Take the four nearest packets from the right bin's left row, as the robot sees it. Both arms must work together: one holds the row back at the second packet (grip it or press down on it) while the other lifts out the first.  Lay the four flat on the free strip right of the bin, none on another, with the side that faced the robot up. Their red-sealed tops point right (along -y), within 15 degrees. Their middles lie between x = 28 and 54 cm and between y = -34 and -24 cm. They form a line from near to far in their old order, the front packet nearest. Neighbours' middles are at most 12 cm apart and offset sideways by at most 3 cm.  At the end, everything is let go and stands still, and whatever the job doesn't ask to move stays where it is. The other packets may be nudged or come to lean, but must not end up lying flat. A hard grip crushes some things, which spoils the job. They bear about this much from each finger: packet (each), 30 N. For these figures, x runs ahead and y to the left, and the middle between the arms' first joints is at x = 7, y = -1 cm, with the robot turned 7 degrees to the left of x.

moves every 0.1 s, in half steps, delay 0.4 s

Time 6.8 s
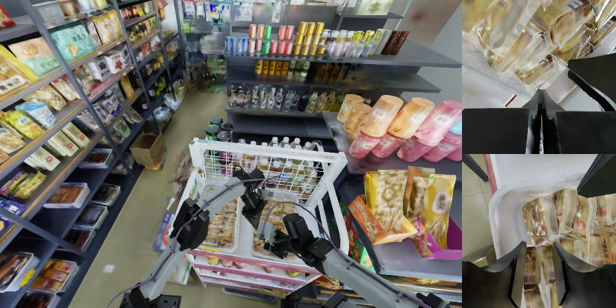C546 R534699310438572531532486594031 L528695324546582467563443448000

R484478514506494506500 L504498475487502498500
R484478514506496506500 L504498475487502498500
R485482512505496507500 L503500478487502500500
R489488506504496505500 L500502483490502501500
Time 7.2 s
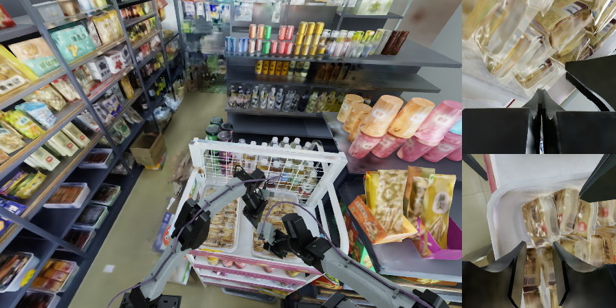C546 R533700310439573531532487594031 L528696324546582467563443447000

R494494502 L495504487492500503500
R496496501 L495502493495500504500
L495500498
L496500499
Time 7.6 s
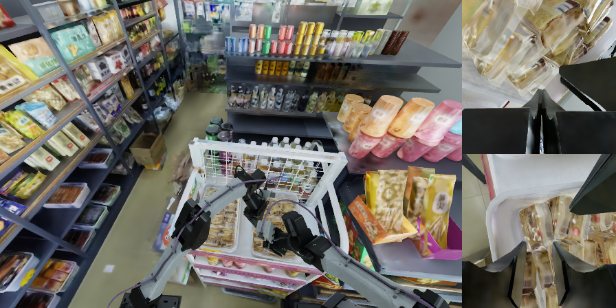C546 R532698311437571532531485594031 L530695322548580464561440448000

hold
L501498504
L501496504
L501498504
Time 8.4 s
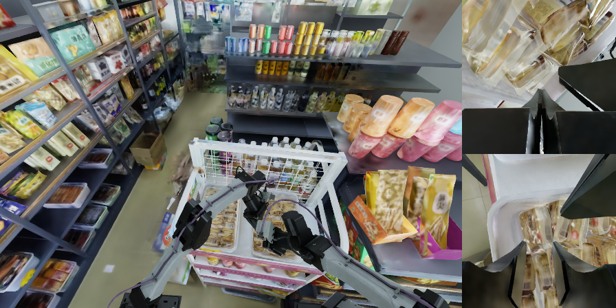C546 R531697312436570531530485594031 L529695320546580461562439450000

L501506504
R501506502497500499500 L502514506
R499512503495500498500 L503522508499500503500
R493522505490498495500 L503530508
R489532504487498492500 L502534506497498503500
R486536503486496490500 L493532505496498506500
R487538498486496490500 L491530505496498506500
R487532492489494493500 L488530508496498506500
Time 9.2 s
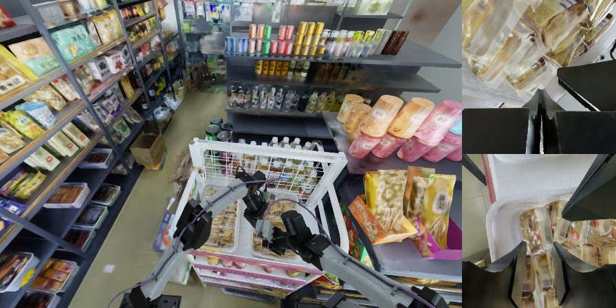C546 R531698312436571530530486595031 L530696321546580461562439450000

R489526487492494494500 L488524508495496504500
R493516486494496496494 L490522508
R493508487497496497494 L490522508
R497504491497496499488 L490522508
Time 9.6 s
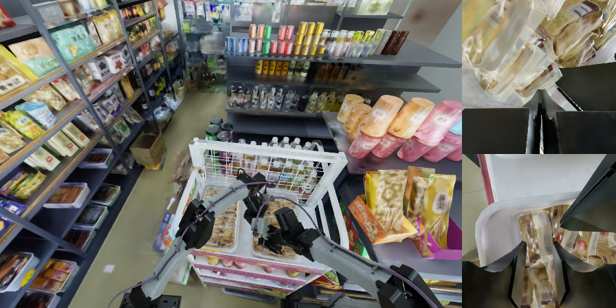C546 R529704313439576523528493596031 L529700321545580459564440452000

R499506490497498499488 L490522508
R499506490497498499488 L490522508
R499506490497498499490 L490520508
R499506490497498499494 L489520506
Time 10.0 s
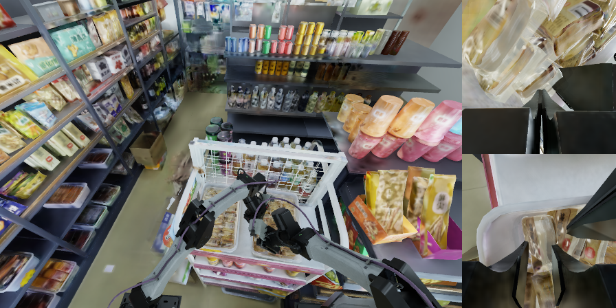C546 R528705313440577522526494596024 L529700321545579459564439452000

R501506491497498499494 L491520503
R502508493497500497494 L492520503502500506500
R502508493497500497504 L492518503505502507500
R504508492 L492518503506502506500
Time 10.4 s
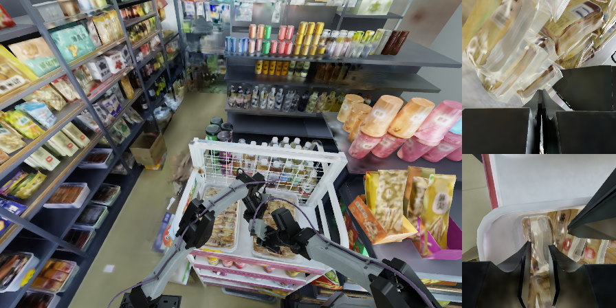C546 R528705313439577521526494596019 L529700321546578458564438454000

R504508494 L492518503506502506500
R504508494 L492518503506502506500
R504508494 L491518505507502508500
R507508495 L492518507509502507500
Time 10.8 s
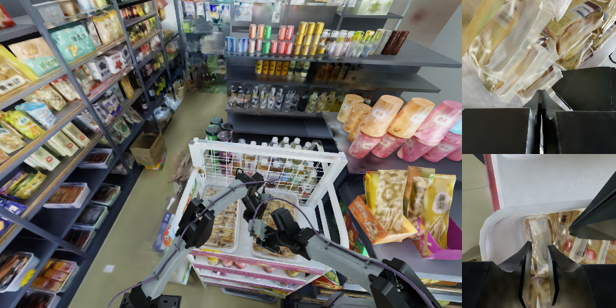C546 R528705312439577521525494597018 L529700321547577457564437456000

R507508495 L492518507509502507500
R505508496 L492518507509502507500
R505508496 L492518507509502507500
R505506496 L492518507509502507500
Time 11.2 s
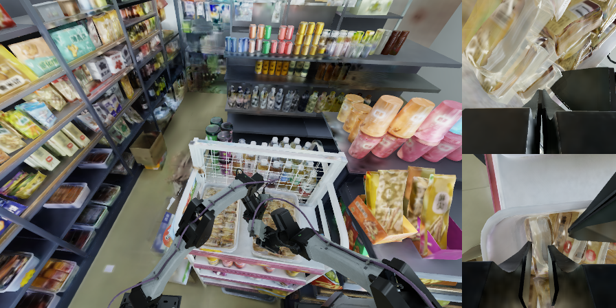C546 R527705312439577521525494597018 L529700321548576456563436457000

R505506496 L492518507509502507500
R505506496 L492518507509502507500
R504496494502500499500 L492518507509502507500
R506484492505500502500 L491518505509502507500
R507454489516500509500 L491518505509502507500
R509426484527500516500 L491518505509502507500
R515396482540502524500 L492518507510504509500
R516380486547504530500 L492518507512504509500
R533394484535518528500 L493518509512504509500
R547410483523530524500 L493518509512504509500
R571442486500552519500 L494514508513504506500
R589466488483570519500 L496510506513504506500
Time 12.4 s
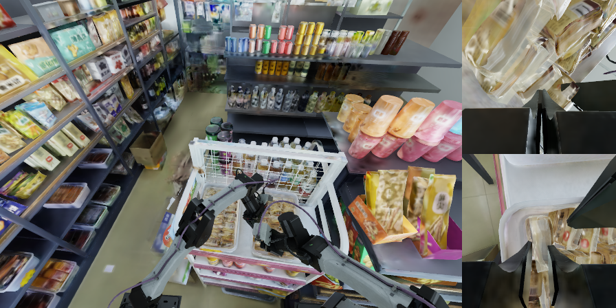C546 R529693308432566532526481595017 L529700320548576455563435458000

R612490493466592518500 L499504504515506505500
R626504492455606518500 L501496504516506503500
R635504491450616520500 L492470507519504500500
R636496490453624523500 L482444509521502499500
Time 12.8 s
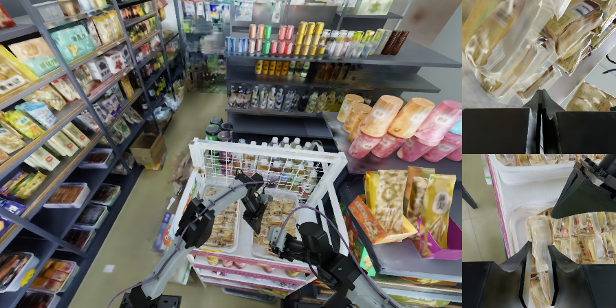C546 R534681306430554546539475589017 L529700320548576455563435458000

R630478495459624521500 L441404514523492498500
R623470499464620519500 L409364519523484494500
R606472505467604514500 L368330527522472490516
R594484507467590509500 L343320540526464489516
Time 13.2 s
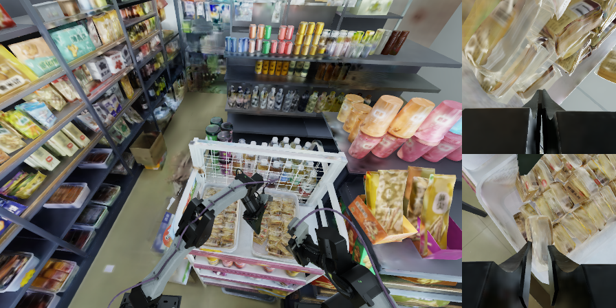C546 R552682305454563562579497562017 L529700320547576455564435458000

R567488508478564504500 L350346531519464487528
R550484510490544501500 L369378512515468488517
R532476508500528500500 L413416493507480491518
R524472507506518500500 L448440484504488492509
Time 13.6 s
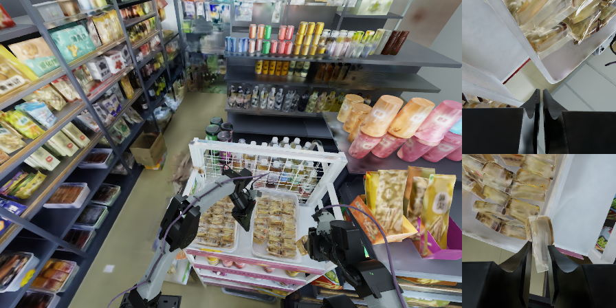C546 R572682307489578562599512503017 L510687324549580467572441464015

R517470507510514499500 L481444483506498492505
R513472508510510499500 L496442482509502490500
R513472508510510499500 L503436484511502490500
R513472508512510498500 L503436484511502490500
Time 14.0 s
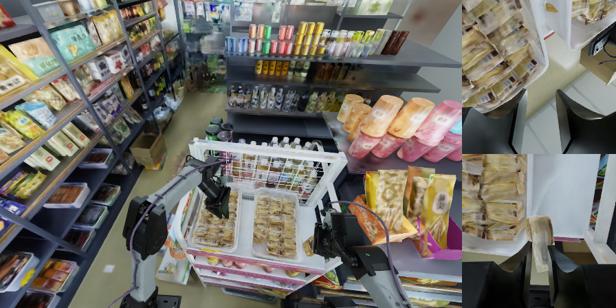C546 R577684307497584554599512488017 L491679328554581478578442476039

R512476509510508499500 L503436484511502488500
R508484506508506499500 L503436484511502488500
R505490502 L503440484511502488500
R503496501 L504452486507502491500
